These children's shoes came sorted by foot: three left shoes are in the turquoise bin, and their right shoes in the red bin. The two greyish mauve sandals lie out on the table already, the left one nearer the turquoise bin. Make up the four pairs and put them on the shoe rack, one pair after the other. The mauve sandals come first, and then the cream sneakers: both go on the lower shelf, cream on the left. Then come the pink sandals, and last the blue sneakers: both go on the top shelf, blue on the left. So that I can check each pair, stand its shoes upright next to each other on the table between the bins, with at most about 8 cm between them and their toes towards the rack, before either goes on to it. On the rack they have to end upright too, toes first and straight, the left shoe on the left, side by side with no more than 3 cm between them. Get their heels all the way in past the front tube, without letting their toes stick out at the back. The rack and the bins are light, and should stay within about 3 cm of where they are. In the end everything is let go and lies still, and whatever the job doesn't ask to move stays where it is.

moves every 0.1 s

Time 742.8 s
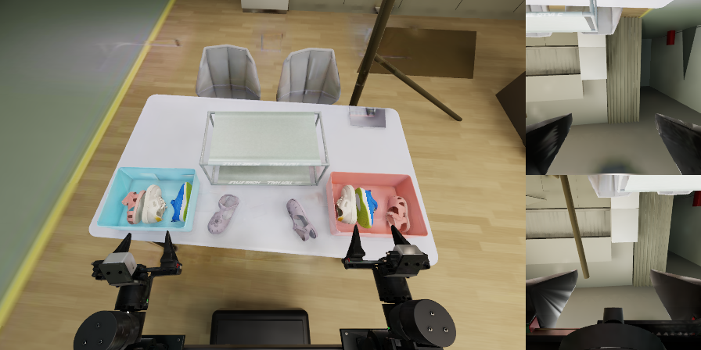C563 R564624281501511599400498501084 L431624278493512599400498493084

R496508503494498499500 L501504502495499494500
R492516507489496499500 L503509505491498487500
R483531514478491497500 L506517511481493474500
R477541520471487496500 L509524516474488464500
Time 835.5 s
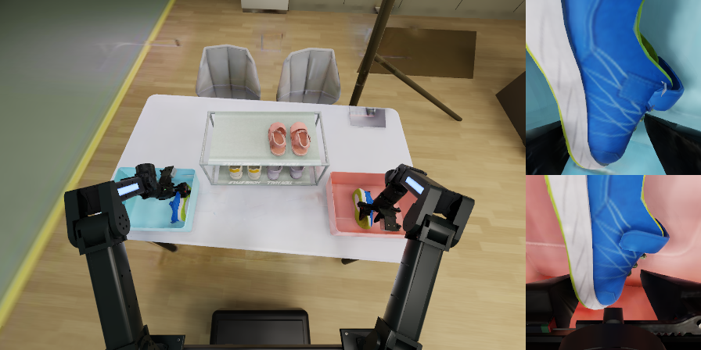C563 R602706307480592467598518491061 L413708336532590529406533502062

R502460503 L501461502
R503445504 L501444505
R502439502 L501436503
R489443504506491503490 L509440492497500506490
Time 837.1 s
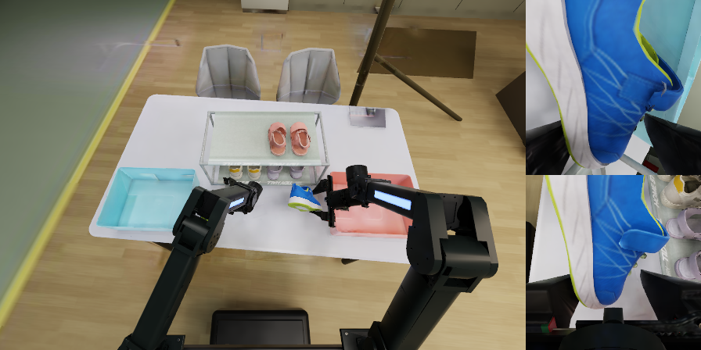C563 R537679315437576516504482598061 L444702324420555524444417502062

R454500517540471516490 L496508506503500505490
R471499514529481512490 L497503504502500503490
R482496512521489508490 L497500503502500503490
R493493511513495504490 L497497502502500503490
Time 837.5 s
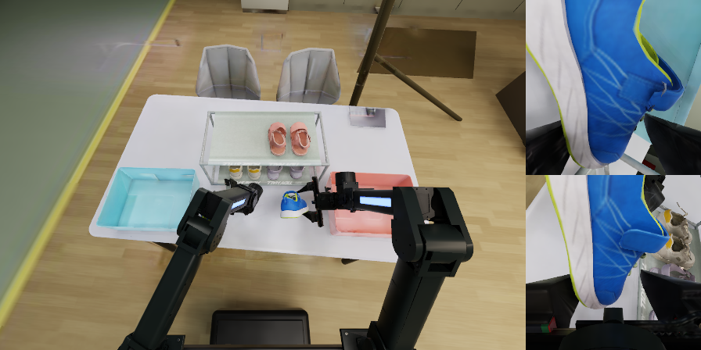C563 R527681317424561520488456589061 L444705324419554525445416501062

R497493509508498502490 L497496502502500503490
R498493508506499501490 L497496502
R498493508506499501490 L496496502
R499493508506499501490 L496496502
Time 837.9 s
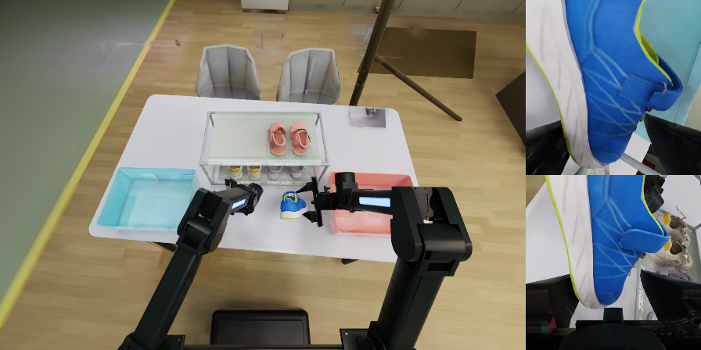C563 R527681317423561520487454588061 L444705324419553525445416501062

R499493508506499501490 L497496502
R499494507504499501490 L497496502
R500495505 L498497501
R500497503 L499498500
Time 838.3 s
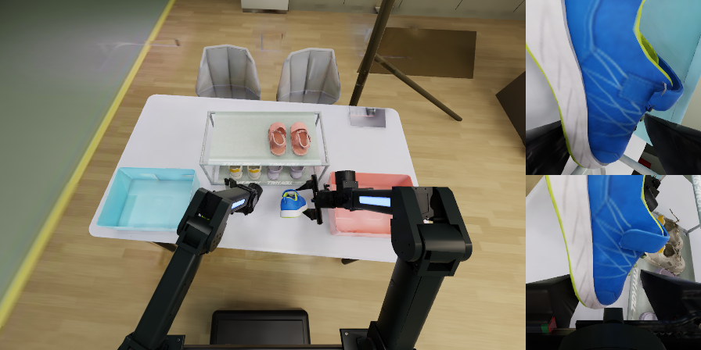C563 R527679318422559522487451586061 L443704325418551526447415500062

hold
hold
hold
L501499500500500500522
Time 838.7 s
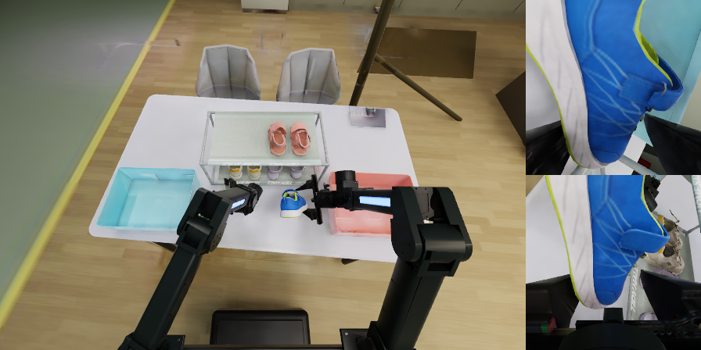C563 R527679319422559522487450586061 L443704325418551526447415500063

L501499500500500500522
L507500499500500499519
L514501497
L522499495500499496500
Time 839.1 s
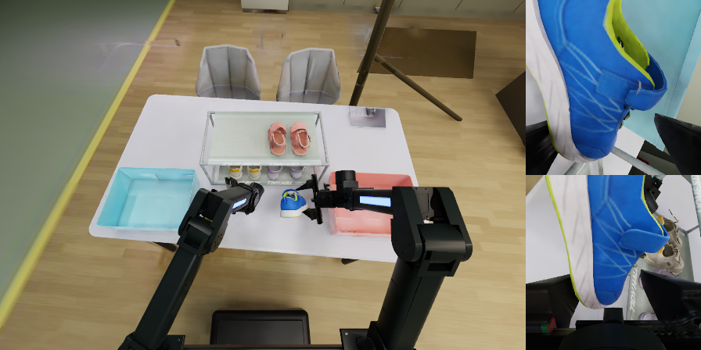C563 R527679319422559522487450586061 L446702325418550526448415499083

L529498492499500495500
L524482488499500486500
L517467485499501479500
R496501500502499499490 L509456475500504478500
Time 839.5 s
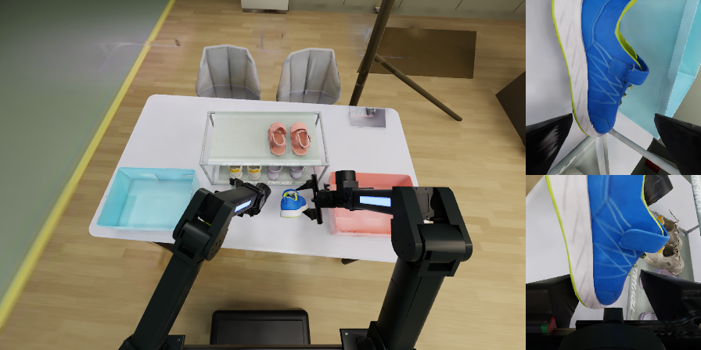C563 R527679319422559522487450586061 L453692319427562527436424501083

R492502500504497499490 L504457464500508482500
R472508501512489495490 L499475451500508481500
R455514502520483491490 L499486451502506477500
R437521502527478487490 L501501460508504469500
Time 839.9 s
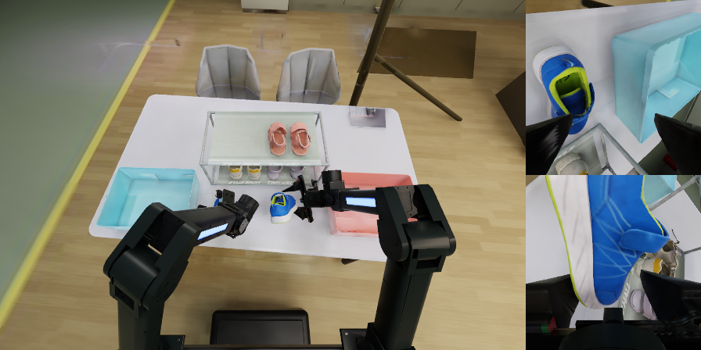C563 R514681319422560520471438573061 L450682300444576533420440505083

R432523504532476486490 L503511469513503463500
R430523507536477486490 L505520481516503463500
R431522509537478487490 L508521491518504466500
R435522514536481490490 L509523502520504470500
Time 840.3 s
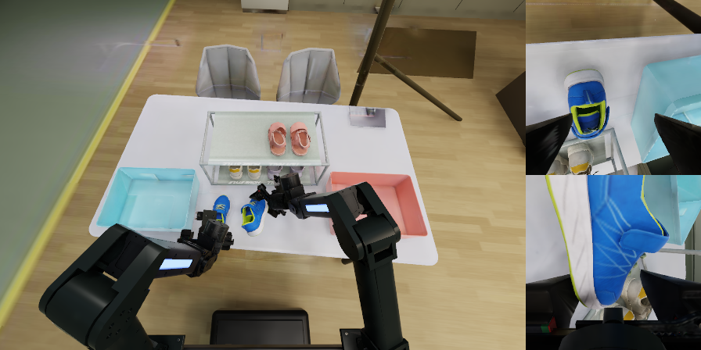C563 R486689319425562521444422529061 L447690289476585547403474498083

R439523519535482493490 L508524509520504472500
R461525517525489495490 L508514509517504478500
R480527512515494497490 L509502507514505483500
R495525508507499498490 L510495507509505490500
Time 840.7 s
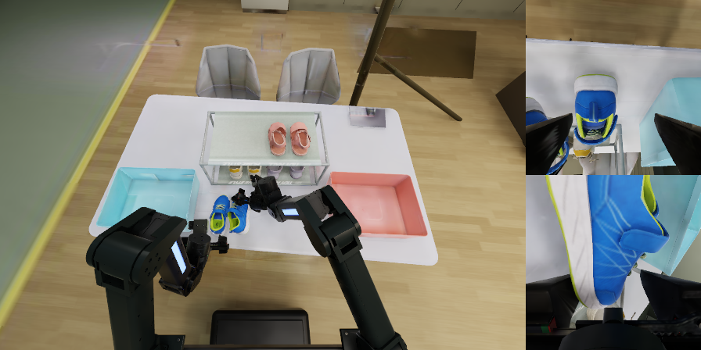C563 R472698323424559525439421499061 L447697289495580560400497496083

R500522506504501499490 L508495505505504494500
R501514504503501499490 L507496503503504496500
R502509504 L506497501502503497500
R501504504 L506497501501503498500
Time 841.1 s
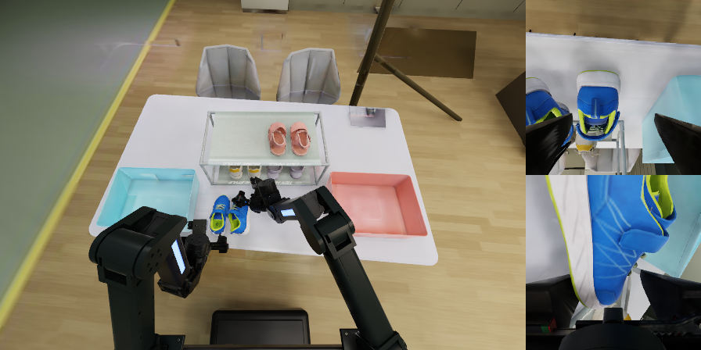C563 R472702324424559526438421498061 L447697290497578562400499497083

R501503504 L506497501501503498500
R501503503 L505497501501502498500
R501504503 L503498501
R502504503 L502498501
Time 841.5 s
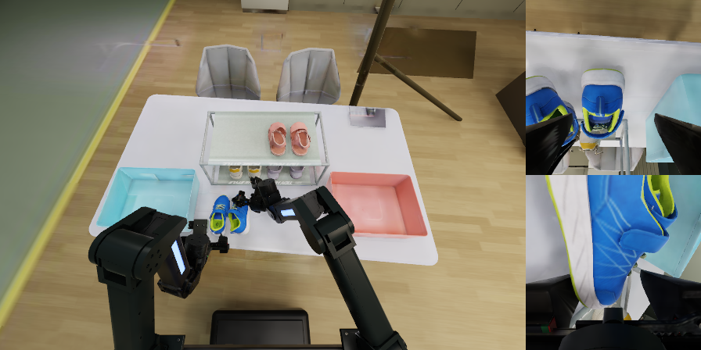C563 R472702324424559526438421497061 L448696290500578563400500499083

R502503502
R501501501
hold
hold
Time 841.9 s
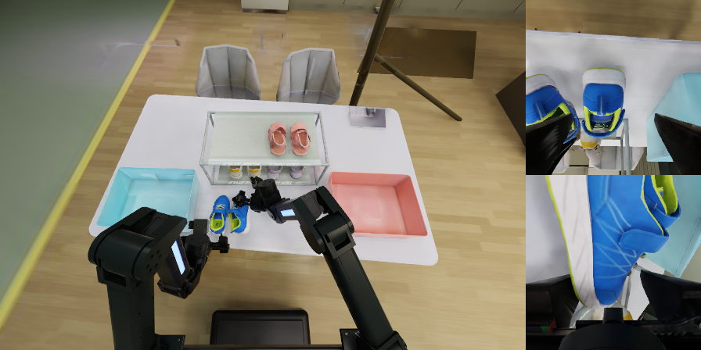C563 R472703325424559528438422497061 L449696290500578563400501499083

hold
R500501500499500501524
R500501500498500501524
R505501499498500502520
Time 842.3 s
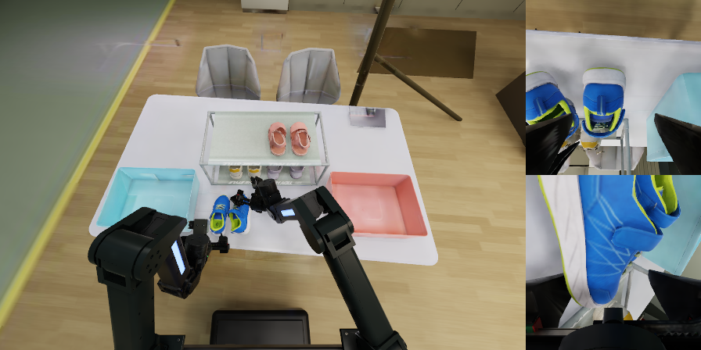C563 R472703325424558527439421497081 L449696290500578563400501499083

R512502497
R522502494
R528499494
R528489497501500497500
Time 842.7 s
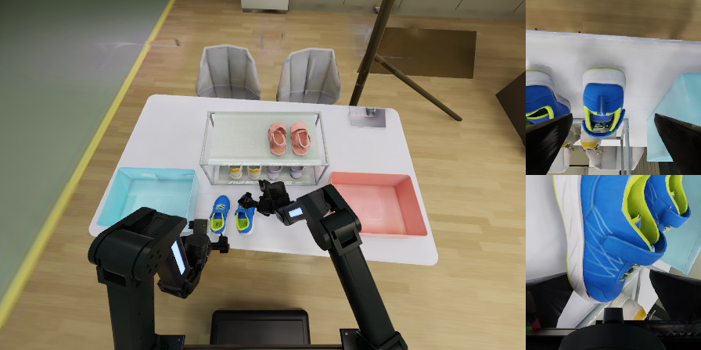C563 R481704322424560527438421500083 L449696290500578563400501499083

R525482498502499494500
R524471497507498484500
R527466495511497475500
R544470490520494468500
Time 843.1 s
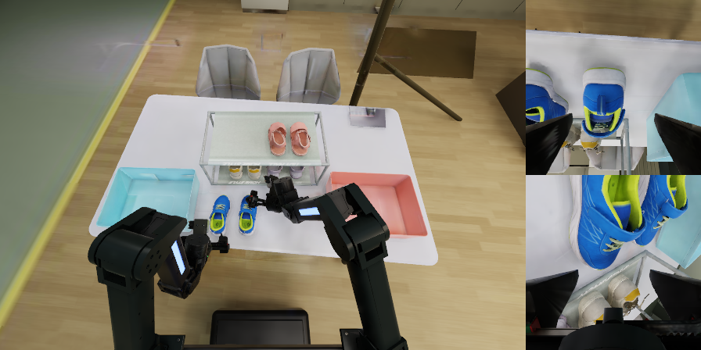C563 R491693321437571532423436490083 L449696290500578563400501499083

R558478483527489464500
R569486481529487462500
R569484486531487462500
R551484493525489472500
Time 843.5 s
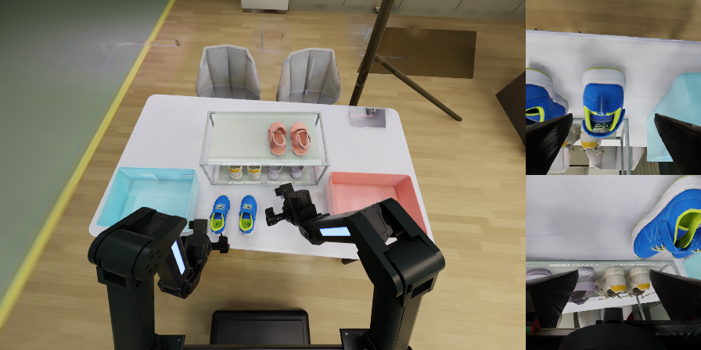C563 R515687313465579551409483463083 L449696290500578563400501499083

R534487497517492480500
R515492501509496490500
R506495502504499496500
R501497502
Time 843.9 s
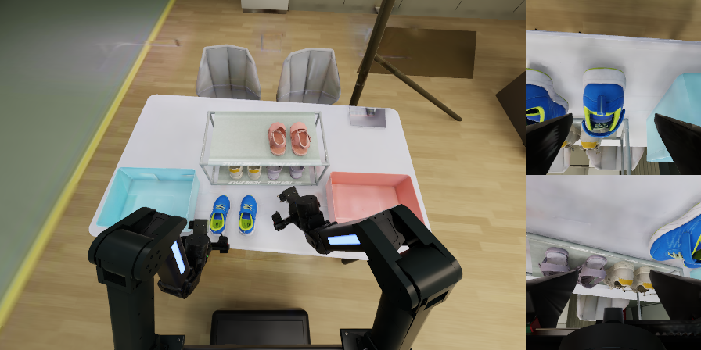C563 R521685313472577558410499457083 L449696290500578563400501499083

R501498500
hold
R501498500
hold
hold
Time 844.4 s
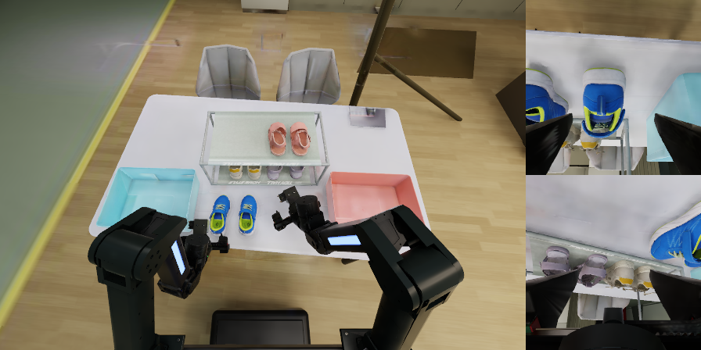C563 R521684313472576558410499457083 L449696290500578563400501499083

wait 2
L502502502498502500500
L505503504495503500500
L508510511495504500500
L509516515495505501500
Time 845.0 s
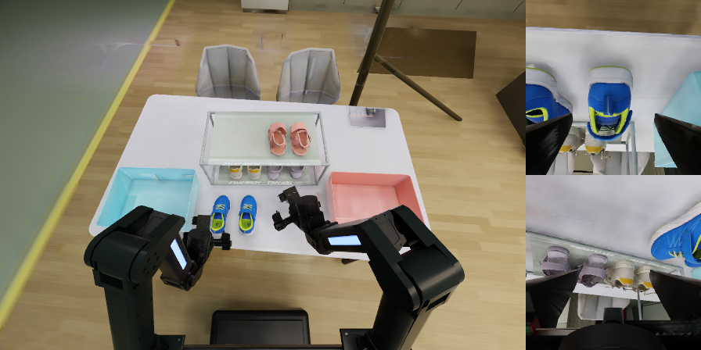C563 R521684313472576558410499457083 L451698294503580560400501503083

L506523516499503501500
L503525516504502500500
L500523516506501500500
L501518519508500499500
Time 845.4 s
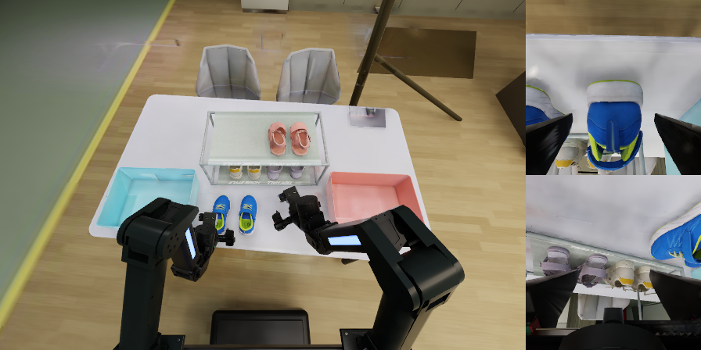C563 R521684313472577558410499457083 L453707299504579562400501505083

L501512515506500500500
L500509509504500500500
L499504505
L498502502
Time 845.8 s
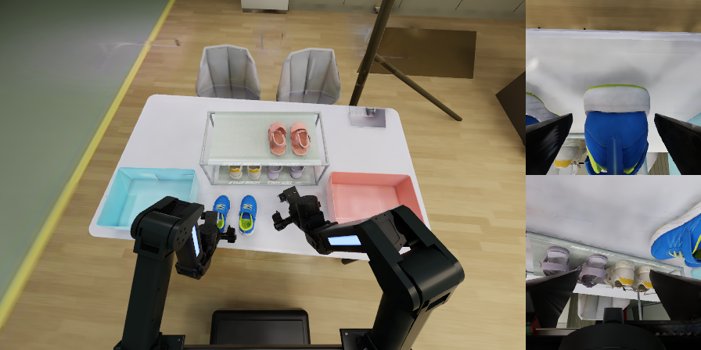C563 R521684313472577558410499457083 L453710302505576565400502505083

L498500501
L498501501
L498501501
hold
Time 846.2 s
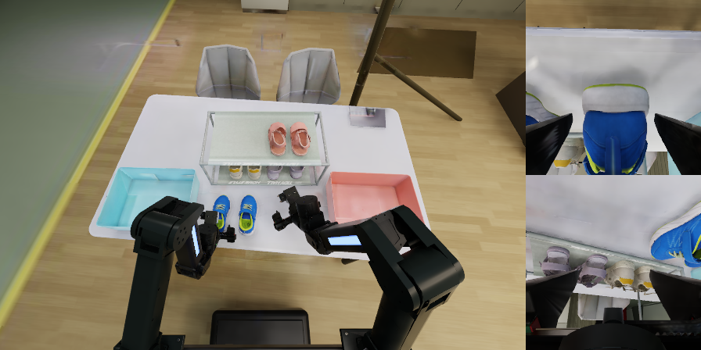C563 R521684313472577558410499457083 L453710303504576565400501505083

hold
hold
L499500500500500500460
L499500500500500500460
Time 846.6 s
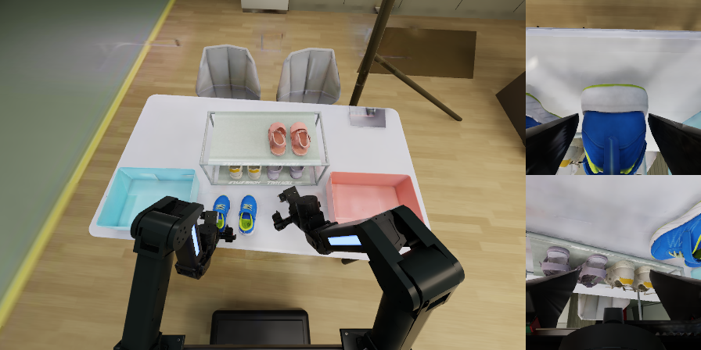C563 R521684313472577558410499457083 L453710303504575565400501505063

L500500500500500500460
L500500499500500501460
L500500499500500501460
L500500500500500501460
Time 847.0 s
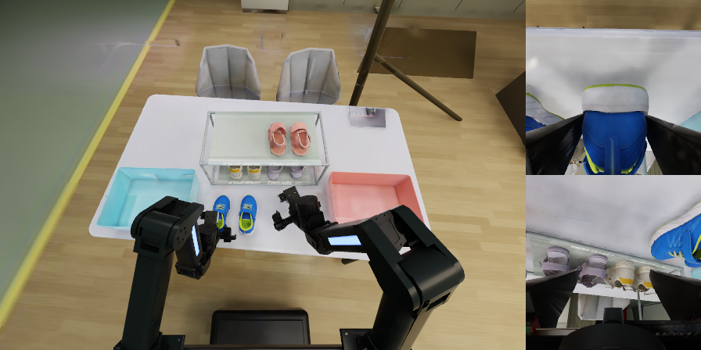C563 R521684313472577558410499457083 L453710303504575566400501505057

L500493501
L501485501
L506468508
L512455516501501500490
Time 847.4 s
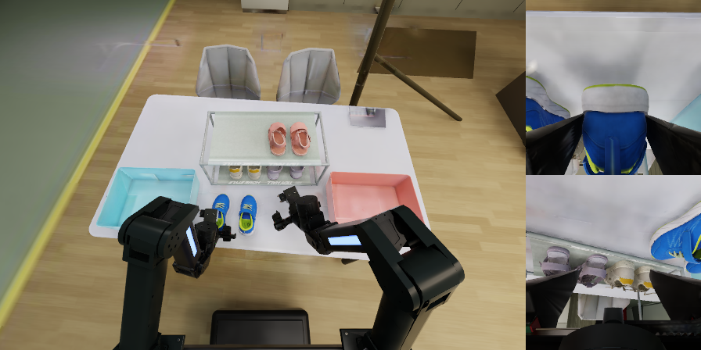C563 R521684313472577558410499457083 L454703304504576565400500506057

L518441518502503500490
L520435514501503501490
L519431512501503501490
L516430511501503501490
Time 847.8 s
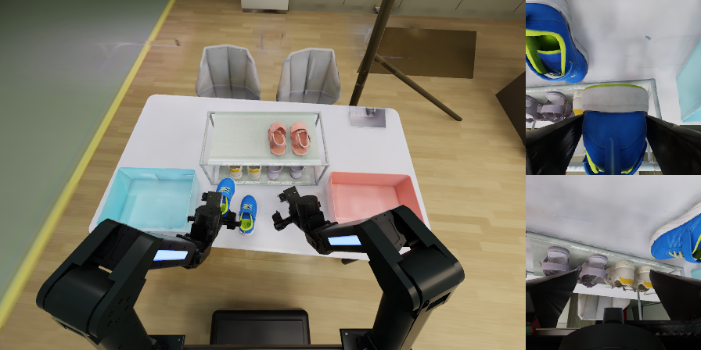C563 R521684313472577558410499457083 L461677310506574567401499511057

L512437520
L510444530500499501490
L506457547499496500490
L504465559498494500490
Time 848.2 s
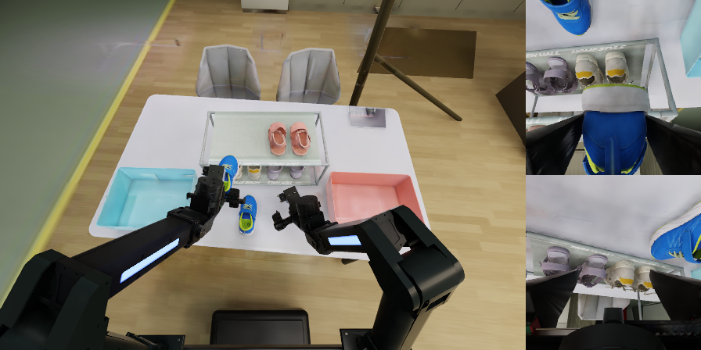C563 R521684313472577558410499457083 L465658324505574567400498509057

L501479566497494499490
L499490565496494499490
L500499567497495498490
L502502570499496498490
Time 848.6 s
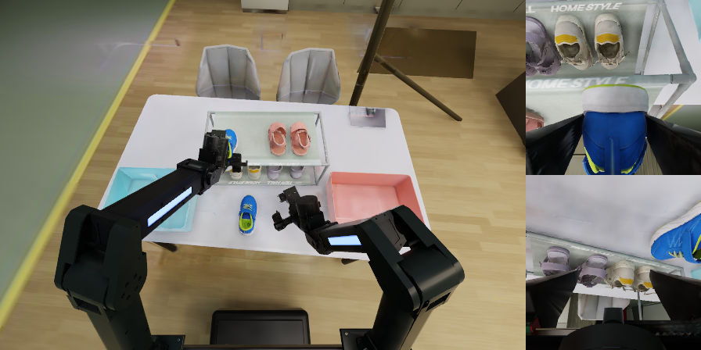C563 R521684313472577558410499457083 L464656351500577564400498502057

L503506559501498497490
L502509547501498497490
L502509529
L503508516
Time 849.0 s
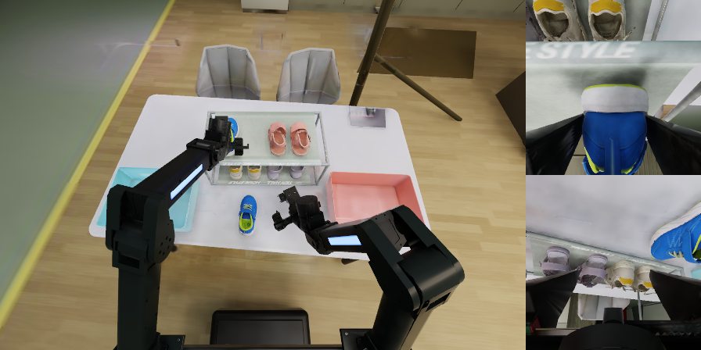C563 R521684313472577558410499457083 L464661365499577564400499500057

L503504509
L503500508
L503498507
L503497505
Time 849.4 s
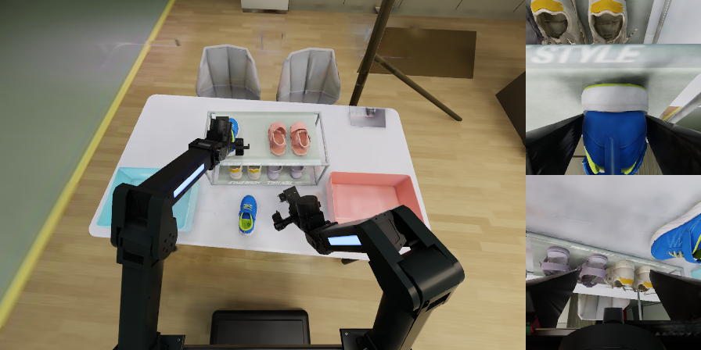C563 R521684313472577558410499457083 L464663367499577564400499500057

L502497505
L502497505
L502496504
L502497504
L502496504
L501496503
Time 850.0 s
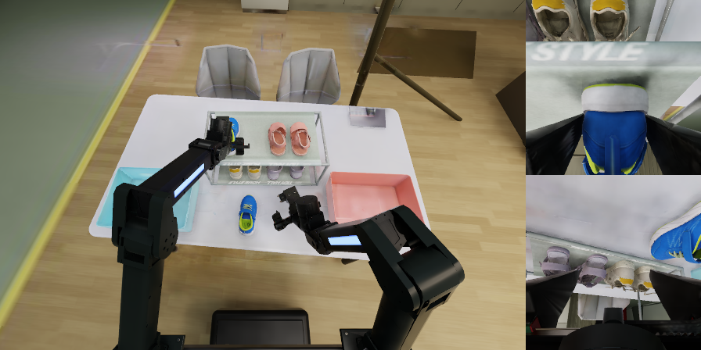C563 R521684313472577558410499457083 L465663367500577564400500500057

L501497502
L500498501
hold
hold
L500499501500500500525
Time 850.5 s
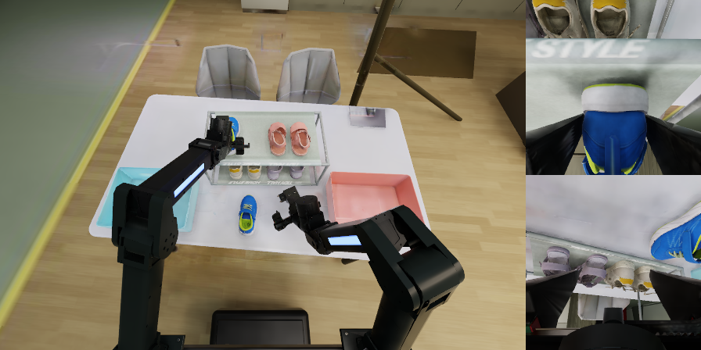C563 R521684313472577558410499457083 L465662368500576565400501500058

L500499501500500500525
L500500499500500500521
L499504496499500501505
L499504497
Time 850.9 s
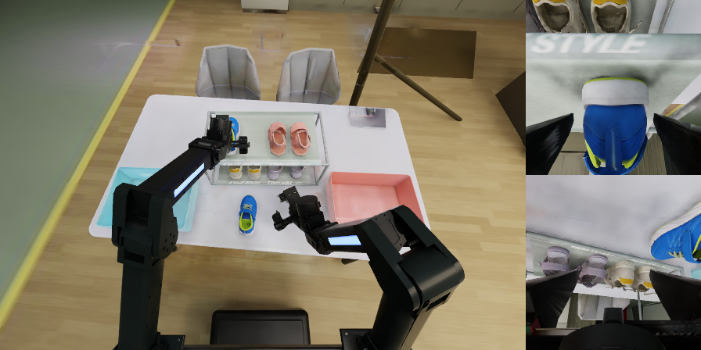C563 R521684313472577558410499457083 L465662368500576565400501500081

hold
hold
L500500495
L500499491
L501498480
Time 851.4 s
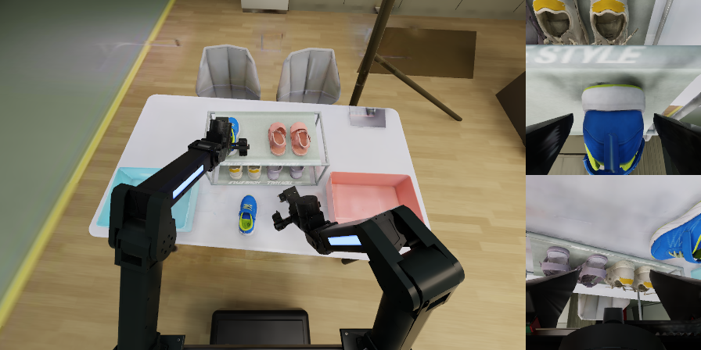C563 R521684313472577558410499457083 L464662365500576565400500500081

L501496473
L502492464
L502490460
L506498456500500500500
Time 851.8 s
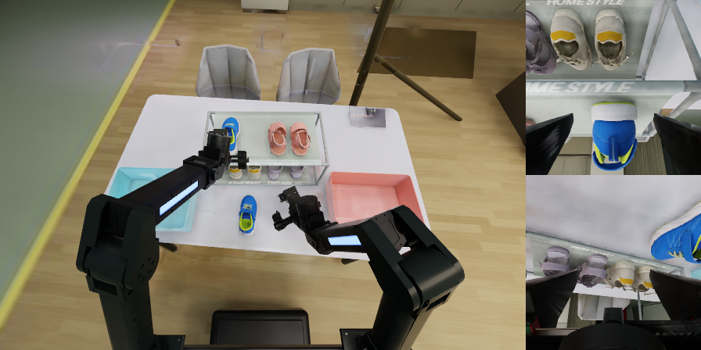C563 R521684313472577558410499457083 L465660350500577564400500500081

L509508454498500500500
L514526447496500500500
L517536443496500500500
L518540442496500500500
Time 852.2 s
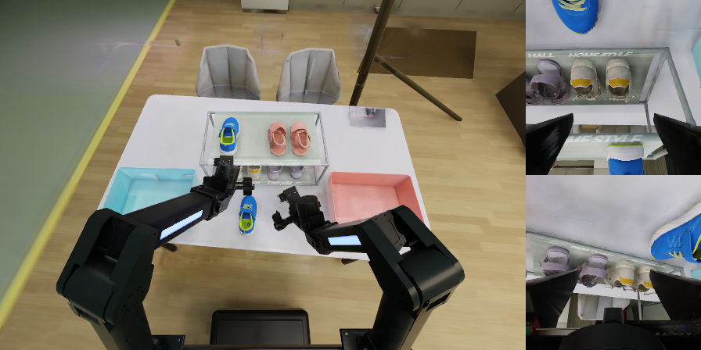C563 R521684313472577558410499457083 L470671328500581559400499501081

L518538443497500500500
L517536444498500499500
L516536443498501499500
L514535445498502499500
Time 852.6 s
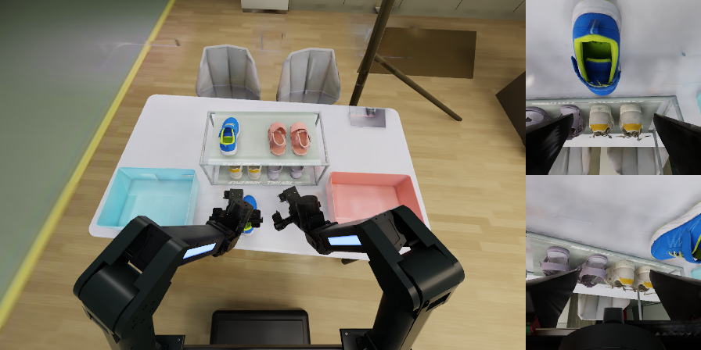C563 R521684313472577558410499457083 L477685306502584555400499504081

L513533447497502499500
L509524461498501499500
L506517473499501499500
L501508487
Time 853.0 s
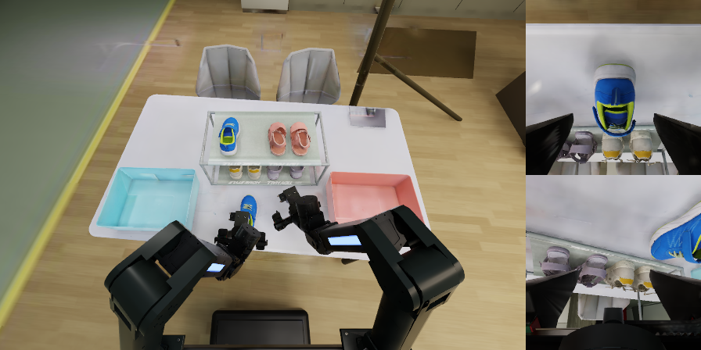C563 R521684313472577558410499457083 L481694292505585552400501507081

L499504494
L498501499
L497501498
L497501498
L497502498
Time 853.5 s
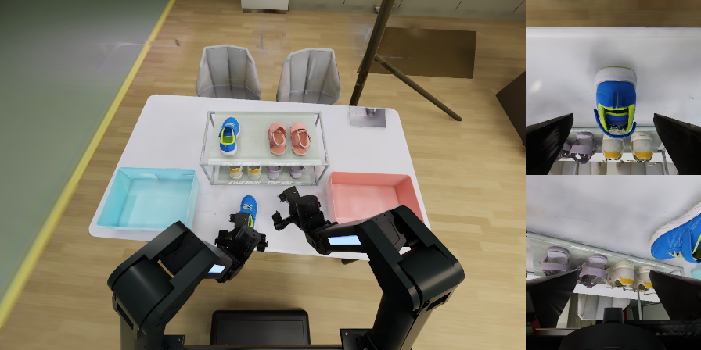C563 R521684313472577558410499457083 L481694291505585553400501507081

L498501498
L498501498
hold
hold
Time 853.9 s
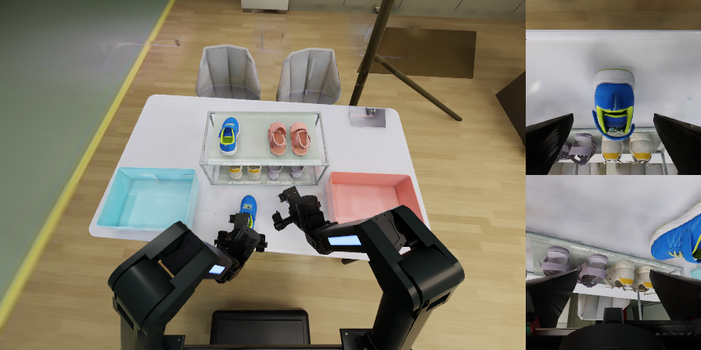C563 R521684313472577558410499457083 L480694291504585552400500507081

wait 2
L500504503502500500500
L500508507
L501516513505500499500
L503521520508500499500
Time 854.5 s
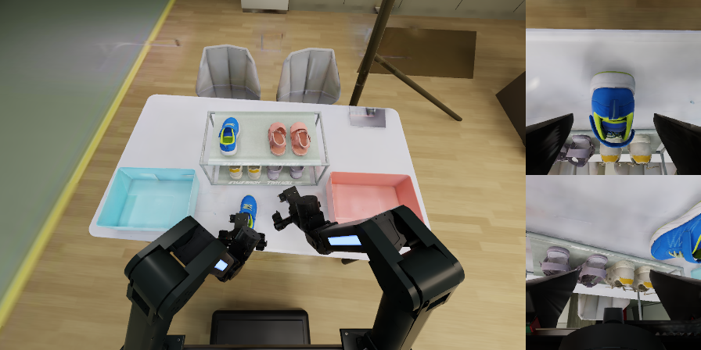C563 R521684313472577558410499457083 L480699293504583555400500506081

L503521521508500499500
L503518521508500499500
L503516519508500499500
L502516516507501499500
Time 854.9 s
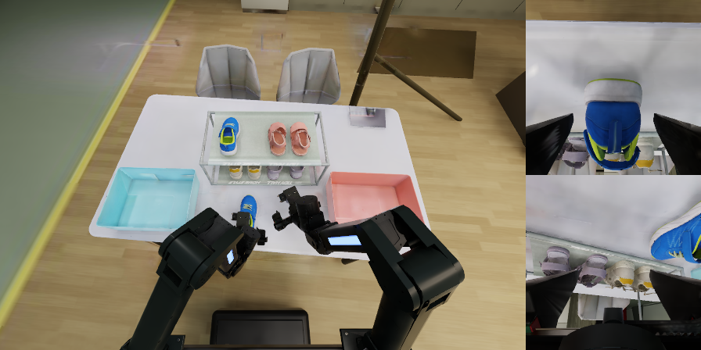C563 R521684313472577558410499457083 L481707300504578562400501506081

L502511512505501500500
L501507509503501500500
L502502505
L501501502
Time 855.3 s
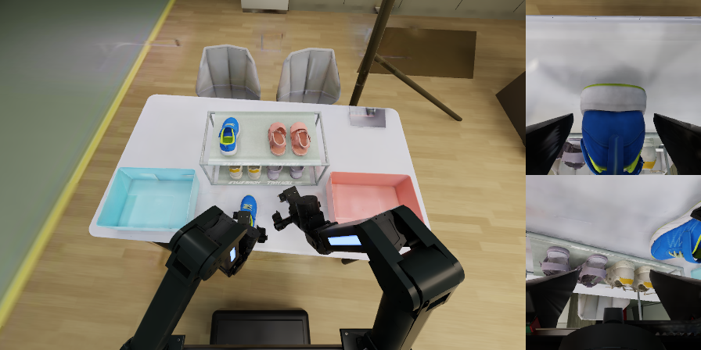C563 R521684313472577558410499457083 L481710302504576565400500506081

hold
hold
L501500501500500500460
L501500501500500500460
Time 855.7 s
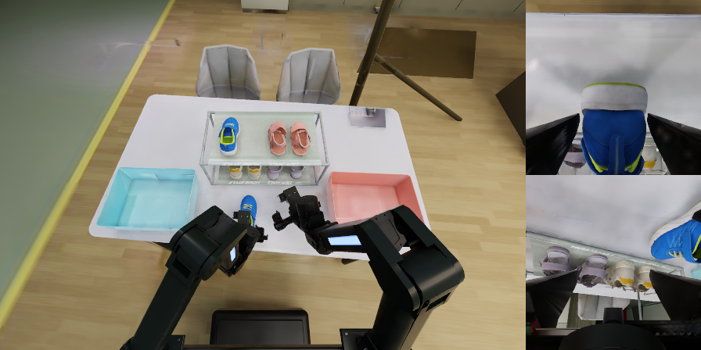C563 R521684313472577558410499457083 L481710303504576565400500506062

L500501500500500500460
L501501499500501499460
L501501500500501499460
L501500500500501499460
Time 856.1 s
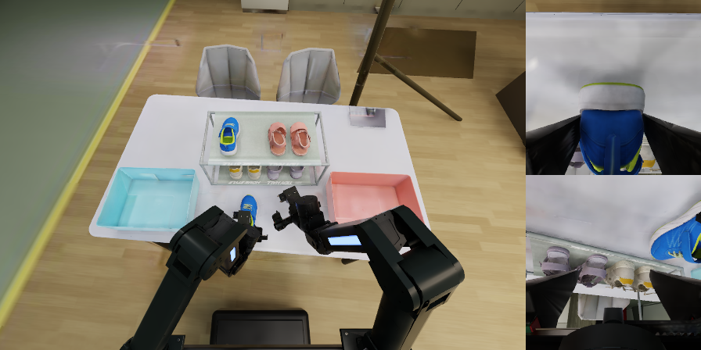C563 R521684313472577558410499457083 L481710303504575566400500506057

L501494500
L500488500
L497469504500499502490
L495450511502498503490
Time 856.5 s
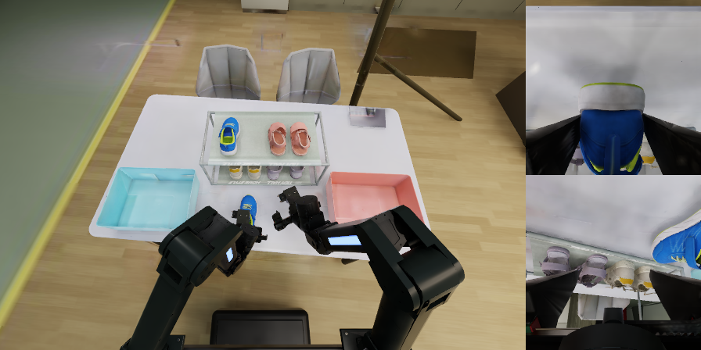C563 R521684313472577558410499457083 L481706302505577563400500507057

L493436516504497504490
L489434515504496506490
L493431515504497506490
L497429517504497505490
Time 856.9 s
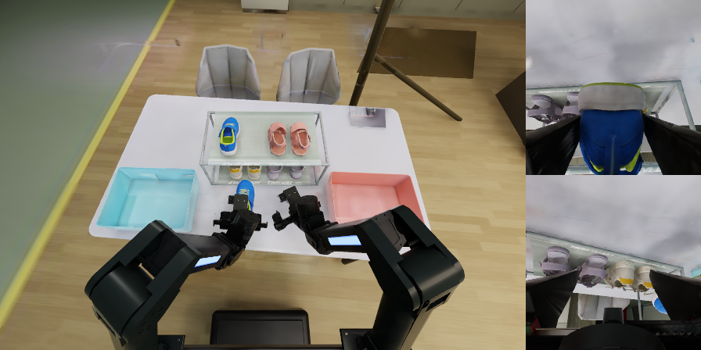C563 R521684313472577558410499457083 L480678309500574567400496505057

L506432529503497504490
L511438537501497504490
L511455547497497504490
L507468554495497503490
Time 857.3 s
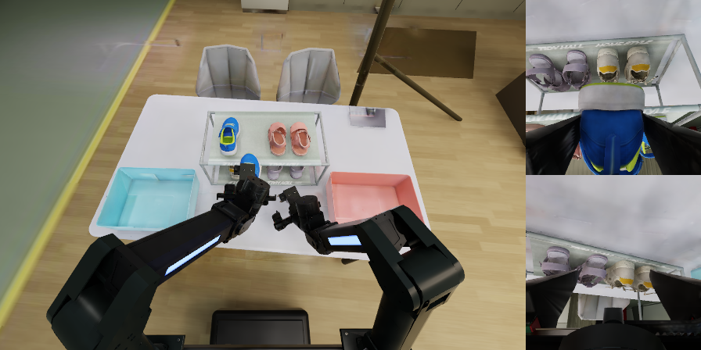C563 R521684313472577558410499457083 L485657325497574568400494502056

L505483563495498501490
L505491566496499499490
L504497567499500497490
L501500566501500496490
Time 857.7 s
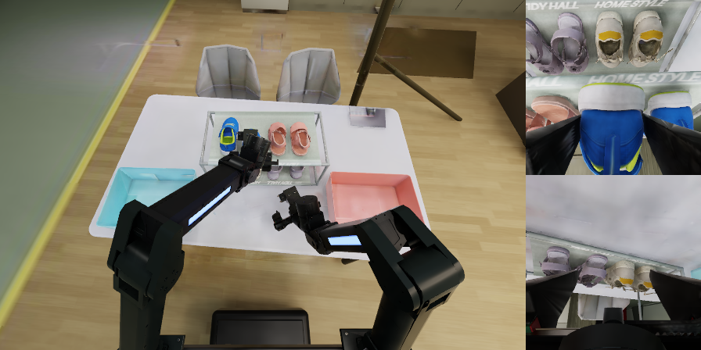C563 R521684313472577558410499457083 L487655351498576564400497500056

L499505556501500496490
L497509547501499497490
L499510529
L500510515
